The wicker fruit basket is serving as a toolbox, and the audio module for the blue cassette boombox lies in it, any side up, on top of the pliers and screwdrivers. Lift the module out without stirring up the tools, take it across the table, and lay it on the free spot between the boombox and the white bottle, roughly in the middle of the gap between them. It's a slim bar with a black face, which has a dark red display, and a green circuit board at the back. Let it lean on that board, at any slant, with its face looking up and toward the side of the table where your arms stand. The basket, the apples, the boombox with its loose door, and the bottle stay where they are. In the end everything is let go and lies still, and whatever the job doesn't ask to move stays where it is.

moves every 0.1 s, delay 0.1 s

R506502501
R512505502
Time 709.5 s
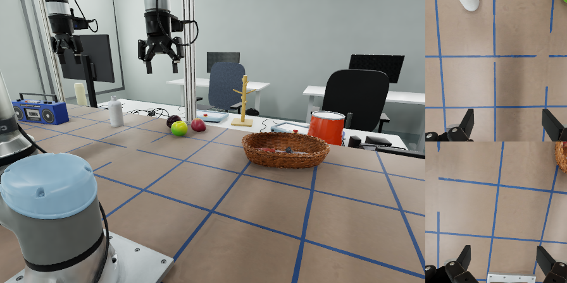C521 R458522445503600493594495466088 L357519500503600500590497456087

R526510505499499500500
R538515507
R556523510497498499500
R571528513496497499500
R584532515495496499500
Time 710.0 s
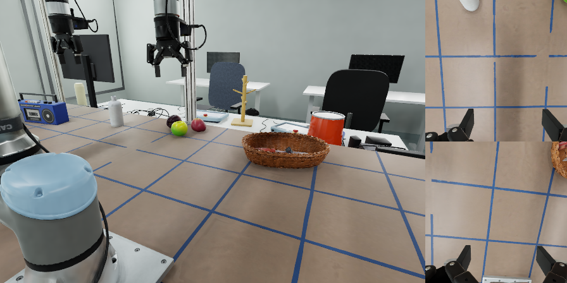C521 R467525447503600492594494467088 L357519500503600500590497456087

R593535517494495499500
R598537517494495499500
R600539517493494499500
R601540517493494498500
R602540517492493498500
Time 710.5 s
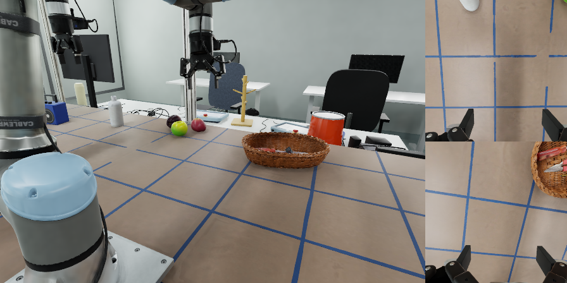C521 R494536452505599486596491472088 L357519500503600500590497456087

R602540518492493498500
R603540518492493498500
R603540518492493498460
R603540517492493499460
R602541517492493499460
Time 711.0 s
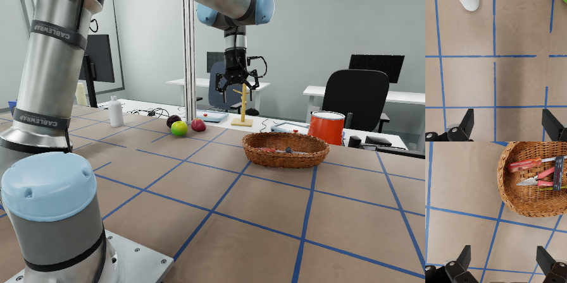C521 R524548458508597478597487480088 L357519500503600500590497456087

R602541517492494499490
R601543516492494499465
R601544515493494498480
R596549512493495499494
R592552508494495499493
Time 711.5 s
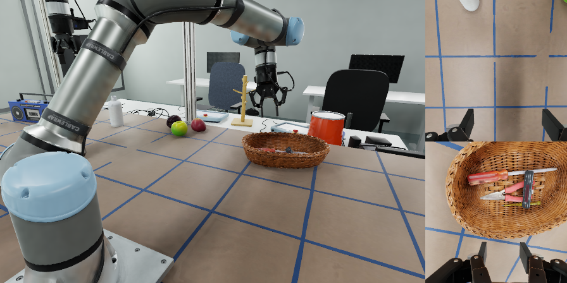C521 R554560463511595471598485488046 L357519500503600500590497456087

R573556501495496499500
R555558493496497499500
R536551490497498499500
R522542489
R512529491
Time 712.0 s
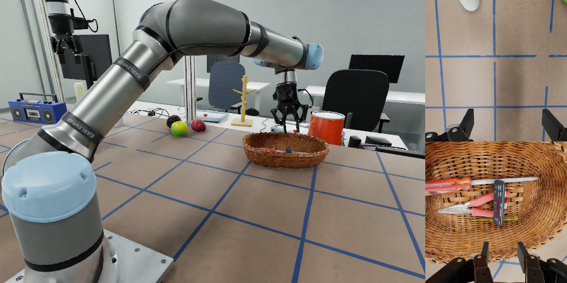C521 R575576464513593467598483492042 L357519500503600500590497456087

R506519493
R503511496
R502506497
R501503498
R501502499
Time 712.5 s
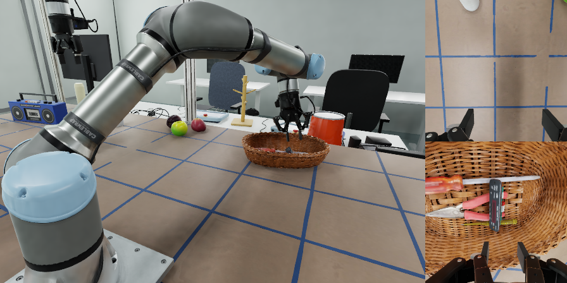C521 R577581462514593466598483493042 L357519500503600500590497456087

hold
hold
hold
hold
hold
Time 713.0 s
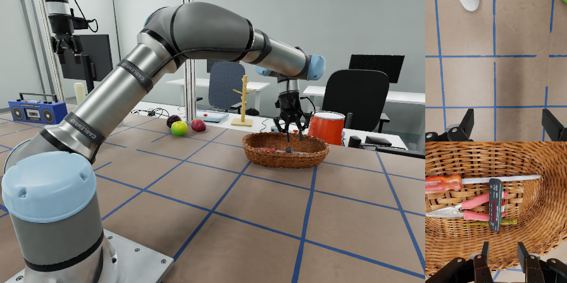C521 R577582462514593466598483493042 L357519500503600500590497456087

hold
R500502498503500503478
R501506495505500505478
R501512492512501513478
R502517488519501519490
R501522487525502526490
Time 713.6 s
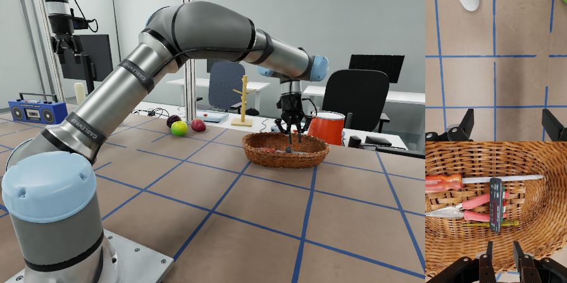C521 R577584461509595470599488492025 L357519500503600500590497456087

R500526487530503530500
R498529490527503527500
R496530493523502523500
R495529496516502515500
R494528498510501509500
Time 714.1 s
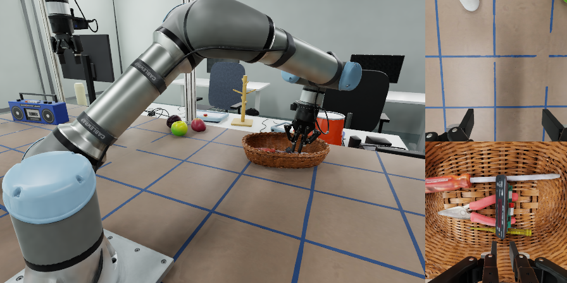C521 R577592457482598495598517491020 L357519500503600500590497456087

R495522499505501505500
R495518500503500503500
R496512500
R497508500
R498505500
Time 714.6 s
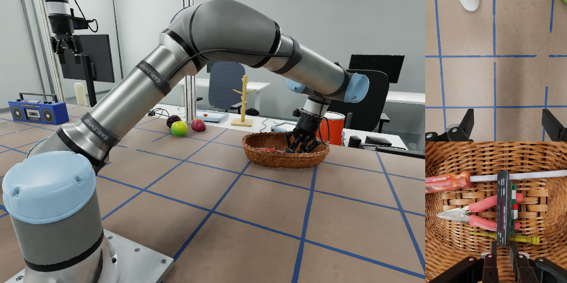C521 R576598457476597502597524491020 L357519500503600500590497456087

R499503500
hold
hold
hold
hold
